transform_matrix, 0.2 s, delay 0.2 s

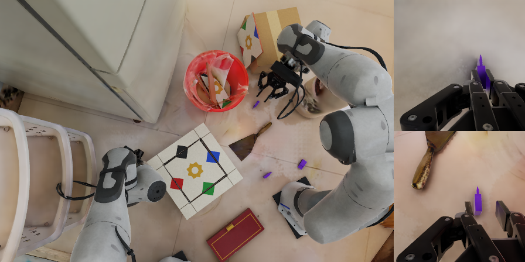R 450 -388 53, -29 65 -71, 92 40 -1, 35. L 503 240 18, 50 25 -83, 45 -89 0, 11. Camera 373 42 1100, 8 -11 -99, -49 -87 5
right matrix: -0.281 0.915 -0.289 0.450 0.649 0.403 0.645 -0.388 0.707 -0.006 -0.707 0.053; gripper: 0.035
left matrix: 0.742 0.451 0.497 0.503 0.375 -0.893 0.250 0.240 0.556 0.001 -0.831 0.018; gripper: 0.011

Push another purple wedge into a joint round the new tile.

right matrix: -0.282 0.915 -0.288 0.450 0.649 0.404 0.645 -0.388 0.706 -0.005 -0.708 0.053
left matrix: 0.739 0.452 0.499 0.503 0.375 -0.892 0.253 0.239 0.560 0.000 -0.829 0.024; gripper: 0.000
